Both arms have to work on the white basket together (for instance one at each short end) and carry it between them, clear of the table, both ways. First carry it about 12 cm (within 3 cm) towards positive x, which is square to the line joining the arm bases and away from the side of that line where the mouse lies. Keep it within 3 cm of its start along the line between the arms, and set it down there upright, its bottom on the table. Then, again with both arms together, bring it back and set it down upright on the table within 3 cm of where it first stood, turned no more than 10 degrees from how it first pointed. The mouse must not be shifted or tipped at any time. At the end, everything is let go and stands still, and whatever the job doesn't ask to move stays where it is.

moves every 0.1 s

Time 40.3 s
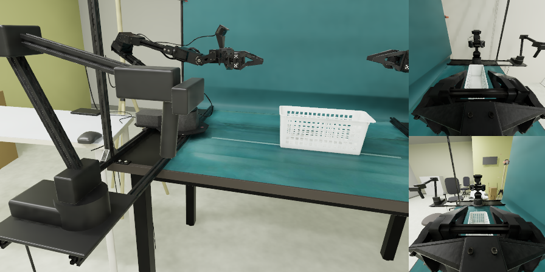C521 R641520487403492525525502597056 L556524509597496474474498403056

R496505498498499496500 L506503501502499504500
R491509497497498493500 L513506502503498507500
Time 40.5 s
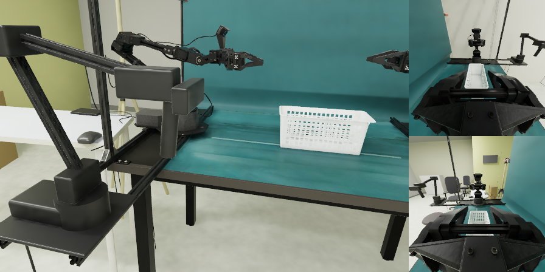C521 R640522487403495524524502597056 L557526509597499474474499403056

R486517494495497487500 L522507503505497512500
R482518493494496484500 L529508505506496515500
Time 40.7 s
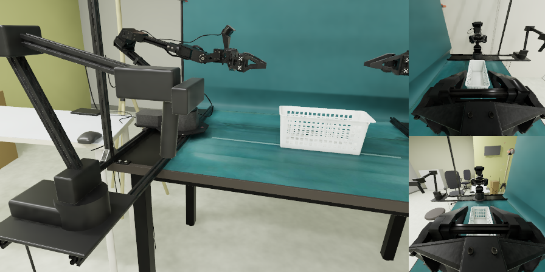C521 R638526486403504522522504597056 L560529509597508476476500403056

R482520491493496482500 L531510507507496518500
R483521491494496481500 L531511507507496518500
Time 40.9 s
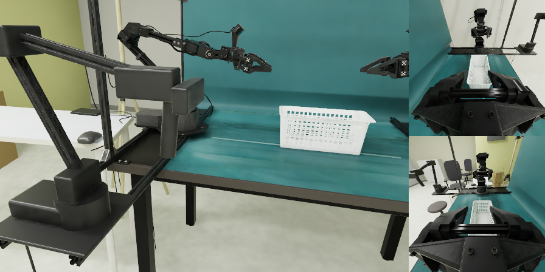C521 R635531484403517519520505598056 L566532510595521478478502403056

R485521491494497481500 L529512508506496518500
R487520491494498482500 L528513507506497518500
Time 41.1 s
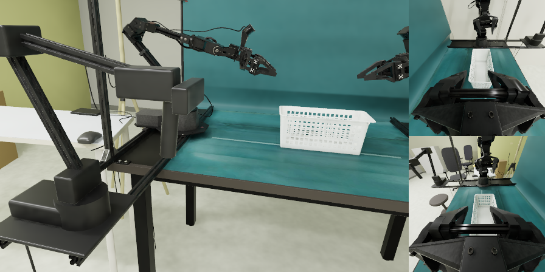C521 R633535482406530516519507598056 L570535511592534481479503402056

R489520491495498482500 L527513507506498517500
R491519490496498482500 L526514508505498517500
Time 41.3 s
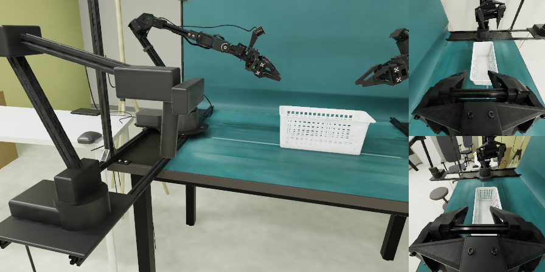C521 R632540481410542514519508598056 L575539512588545484479505402056

R493518491497499481500 L524514509504498517500
R495518491497499481500 L522515508504499518500
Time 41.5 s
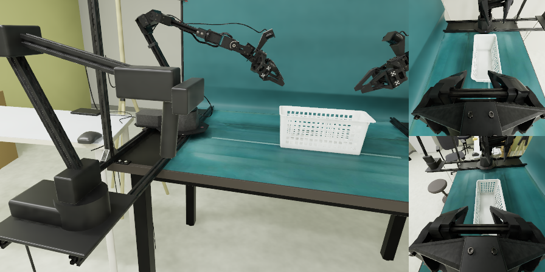C521 R631544479414550512519509598056 L578543513583554486479506402056

R496516491498499482500 L520515507503500518500
R498515491498500482500 L519515507502500517500
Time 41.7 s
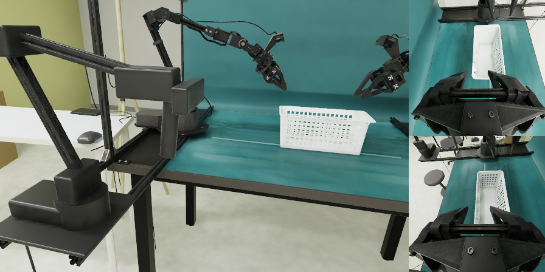C521 R631549477423563511520508598056 L581548514573567487478506403056

R500515491498500482500 L518515507502500517500
R500512492499500483500 L517513508502500516500
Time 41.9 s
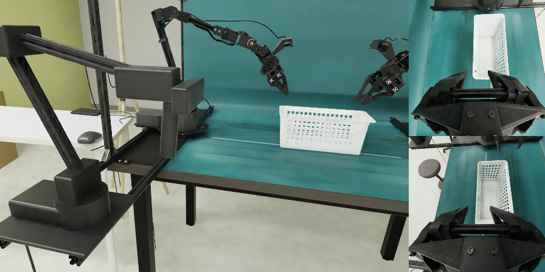C521 R632553475432572510521506598056 L584553515564576488477505403056

R499506496500501489500 L512505506501500510500
R500503496500501491500 L509503505500500507500
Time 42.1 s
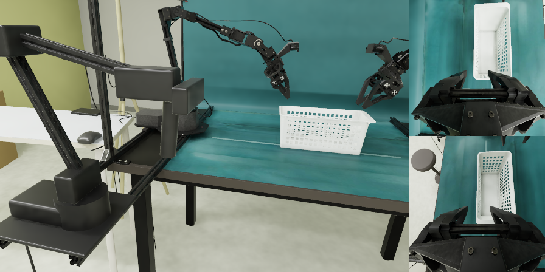C521 R633555474438578510522505597056 L586556516558581489476504403056

R500501497500501492500 L508502504500501507500
R500501497500501493500 L508502505500501507500
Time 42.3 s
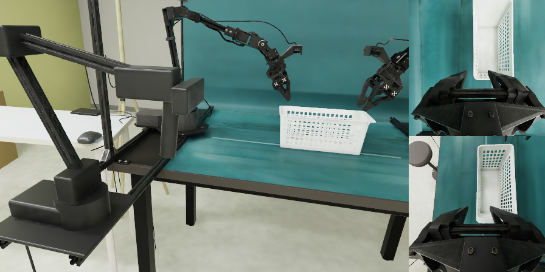C521 R633557474443582510523504597056 L586558516553584488475503403056

R499499497500501494500 L507499505500500505500
R498497499501500497500 L506496504
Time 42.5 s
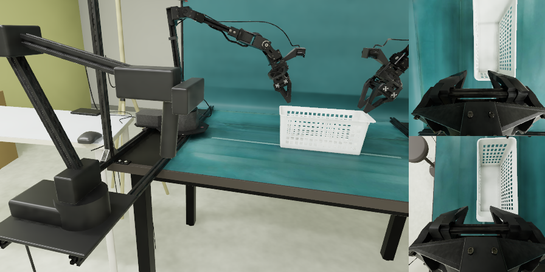C521 R634558473447584510523503597056 L587560516549586489475502403056

R498497499501500497500 L506495503500500502500
R498497499501500497500 L506495504499500502500
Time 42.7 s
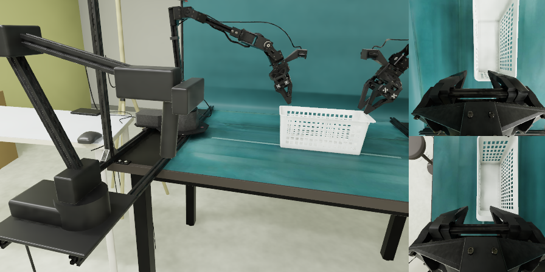C521 R634559473450586511523501597056 L587561516546588488474501403056

R499497498500501497500 L505496504500500503500
R499497498500501497500 L506496504499500503500
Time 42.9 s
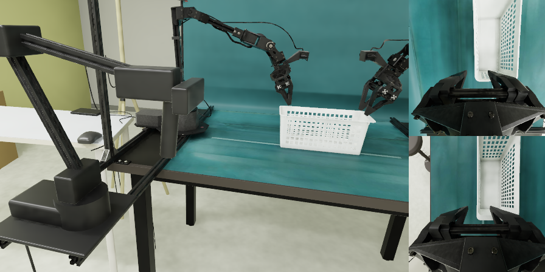C521 R635560473453587511524501597056 L588563517543590488474500404056

R498495499 L505494503
R497493500 L504491503
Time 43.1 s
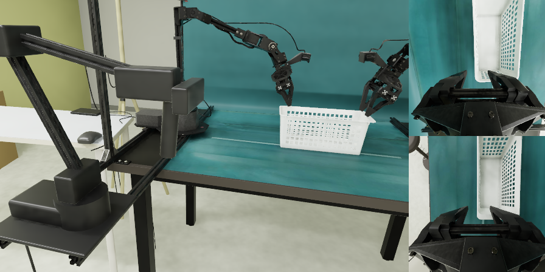C521 R635560472455588511524500597056 L588564517541591488473499404056

R496493500 L504488503500499497500
R496493501 L504488502500499497500
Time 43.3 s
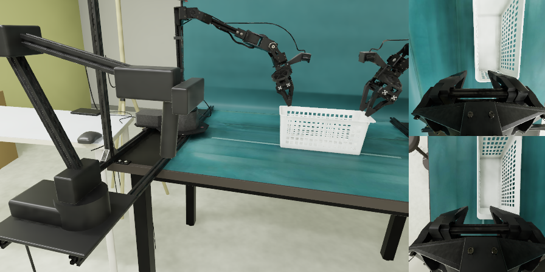C521 R635560472455588511524500597056 L588564517541591488473499404056

R496493501 L503488502500499497500
R496493501 L503488501499499496500
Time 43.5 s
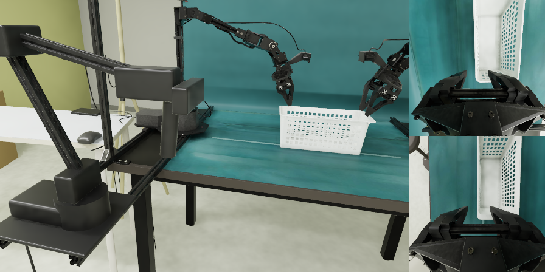C521 R635559472454588511524500597056 L589563517541590488473500404056

R497494501 L502489501499499497500
R498495500 L502490501
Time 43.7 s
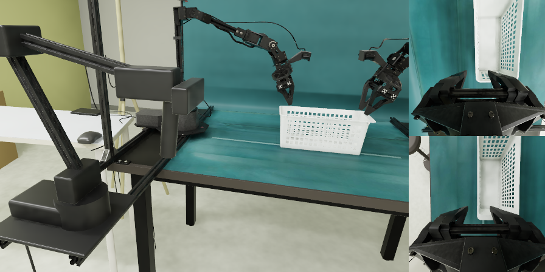C521 R634559472454588511524500597056 L589562517542590488474500404056

R499497500 L501493501
L500497500
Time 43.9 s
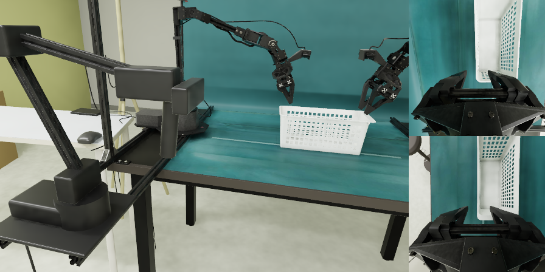C521 R634558472453588511524500597056 L589561517543590488474500404056

hold
hold
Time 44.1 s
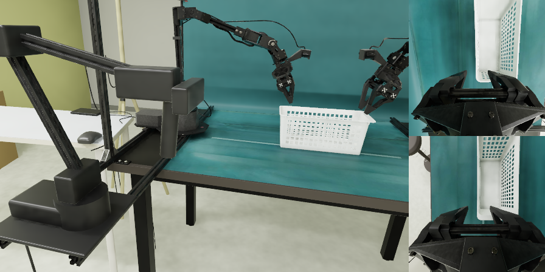C521 R634558472453588511524500597056 L589561517543589488474500403056

hold
R493509502 L503509499
R487519504 L508518498
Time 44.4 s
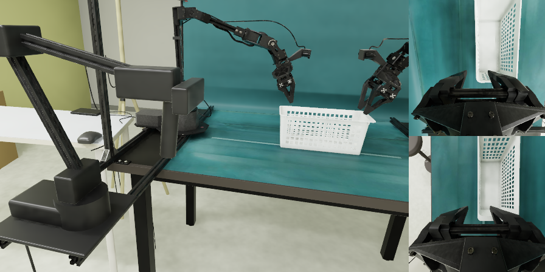C521 R632559472452587511524501597056 L590561517544589488474500403056

R489518505 L506519498
R492518506501500499491 L505523497500501502491
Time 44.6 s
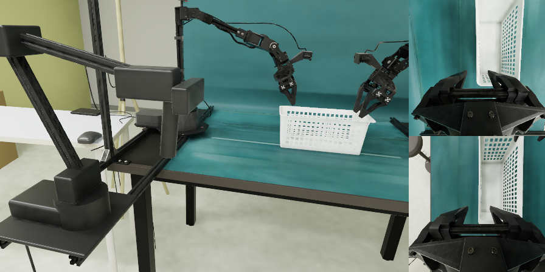C521 R630562473452587511524501597055 L592563517545588488475500403055

R494520506501500498491 L505525496501501502491
R494522505500500498495 L505527496501501503495
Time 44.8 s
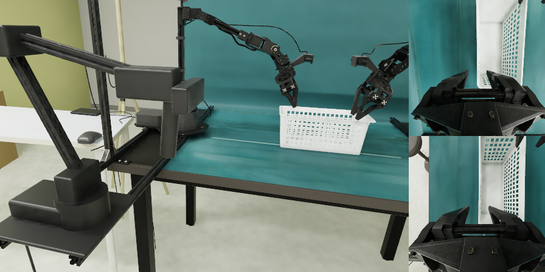C521 R628564473452587511523501597048 L593566517545588488475500403048

R497521505 L504525495
R499518505 L502521495
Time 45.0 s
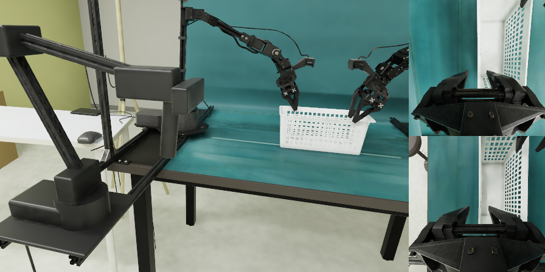C521 R626566473452587511523501597048 L594569517545589489475500403048

R500515504 L501516495
R502514504501500498482 L501515495500501502483
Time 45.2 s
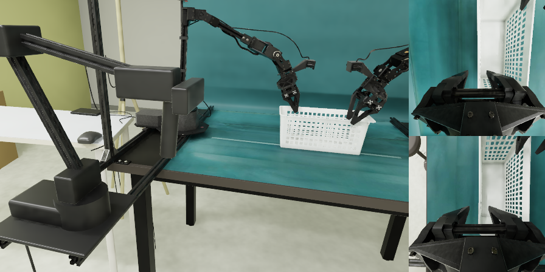C521 R626568474452587511523501597044 L595570517545589489475500403044

R501514504501500498482 L501515495500501502483
R501514504500501498490 L501515494500502501491
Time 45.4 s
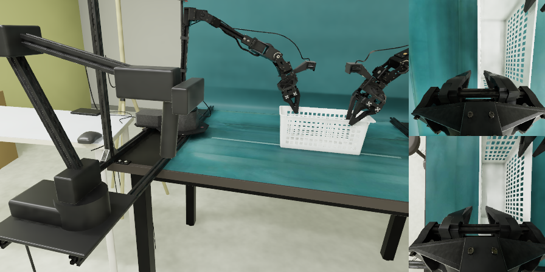C521 R625569474452587511522500597032 L596571517545589489476500403032

R501514504 L501515494
R503513504 L500514494
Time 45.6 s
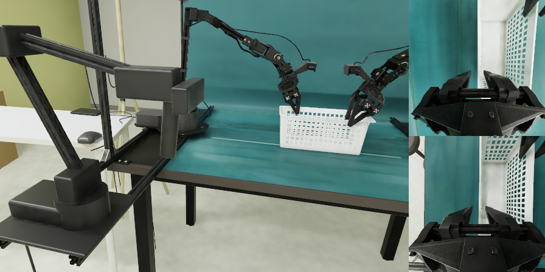C521 R624570474452587511523501597031 L597572517546588488476500403032

R504510504 L498512496501502502500
R505508503 L497510496501502502500
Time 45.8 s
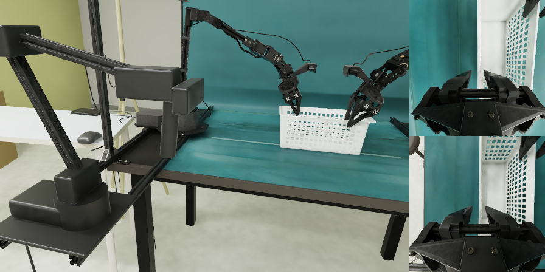C521 R624571474452587511523501597031 L597573517546588488476500403032

R505507503 L496510495501502503500
R506507503 L496509495501502503500
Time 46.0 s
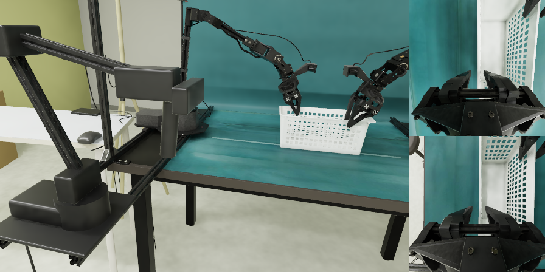C521 R624571474452587511523501597031 L597573517545588488475500403032

R506507503 L496508496
R504505503 L497506497
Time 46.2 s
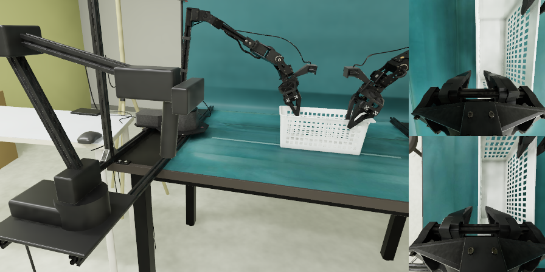C521 R625572474453587511523500597031 L597574516544589488475500403032

R502502502 L497505499
L498503499
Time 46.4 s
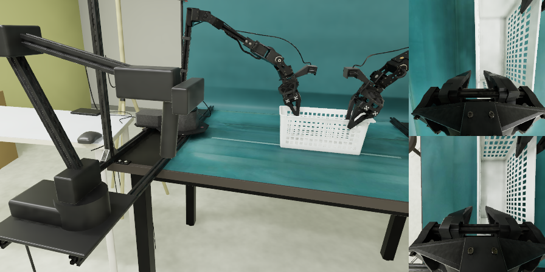C521 R625572475453588511524500597031 L596575516544589488474500403032

L498502499
hold
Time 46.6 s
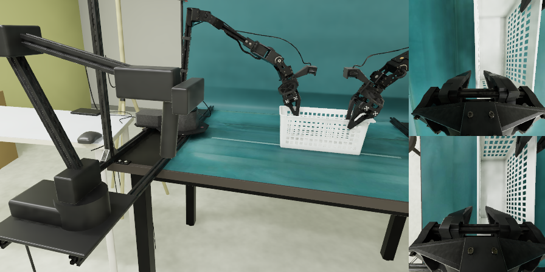C521 R625572475453588511524500597031 L596575516543589488474500403032

hold
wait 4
R500501500500500500469 L500500500500500500468
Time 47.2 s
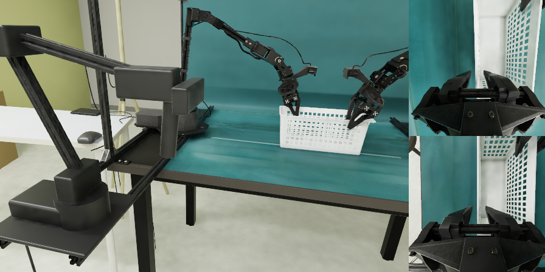C521 R625572475453588511524500597024 L596575516543589488474500403024

R500501500500499500469 L500500500500500500468
R500500500500499500483 L500500500500500500483
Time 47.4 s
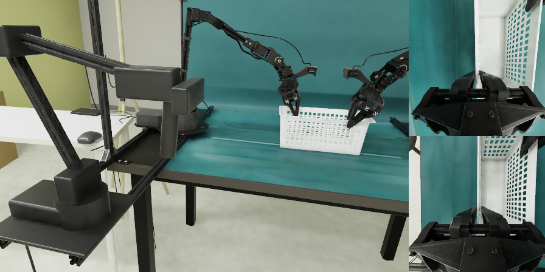C521 R625573475453588511523500597005 L596575516543589488475499403005

hold
hold
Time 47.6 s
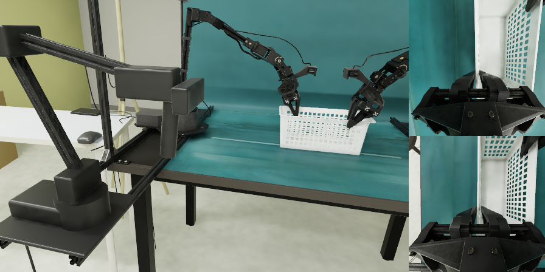C521 R625573475453588511522500597005 L596575516543589488475499403005

hold
R500487500 L501486501
R500474500 L501473500
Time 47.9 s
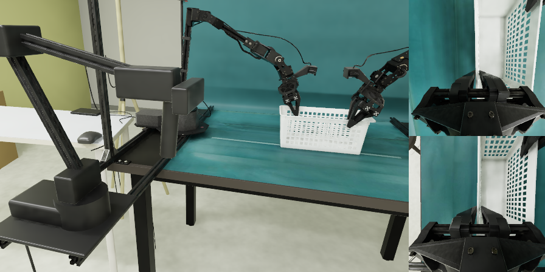C521 R626571475454588511522499598005 L596574516543590488475499403005

R500463502 L501464502
R499459503 L502460504
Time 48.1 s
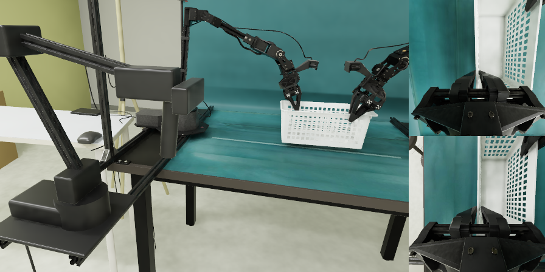C521 R626566475455588511521499598005 L596568516542590488475499403004

R498471503 L501472504
R498483502499502502495 L502483503
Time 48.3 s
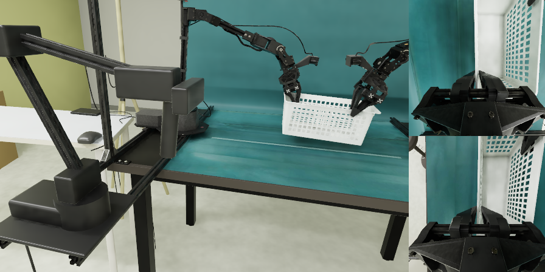C521 R627563475455589511522499598005 L595566517540591488475499403002

R496489501500502503495 L503487501500500497500
R495491501500502503495 L504487501500500496500
